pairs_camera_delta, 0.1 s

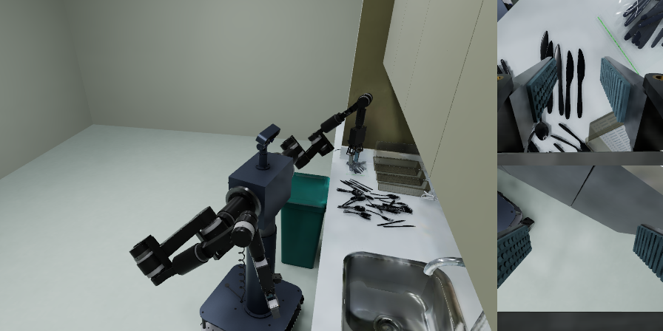R 83 476 1105, 24 90 36, 18 32 -93, 84. L 606 -29 1907, 1 88 47, 79 -30 54, 40. Base. Head 0 24. Camera 1005, 0 -88 -47

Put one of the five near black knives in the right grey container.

R: position x=+0 y=+0 z=+0 rotation rx=+0.1 ry=+0.0 rz=+0.0 | L: position x=+0 y=+0 z=+0 rotation rx=+0.0 ry=+0.1 rz=-0.1 grip=+1 | base forward=+9 left=-3 turn_left=-0.3
